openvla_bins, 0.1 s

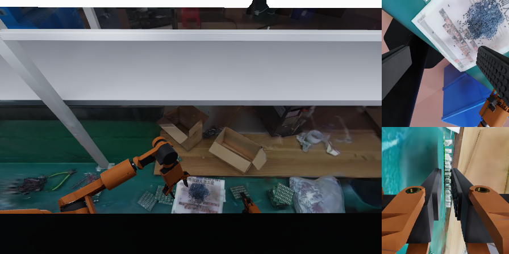R 278 371 973, -16 -36 92, -9 -92 -38, 11. L -51 301 850, 18 75 64, 74 -53 41, 71. Base. Camera 1055, 0 -61 -79

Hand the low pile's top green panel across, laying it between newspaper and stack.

128 130 130 128 128 128 0 128 128 128 128 128 128 255 128 128 128
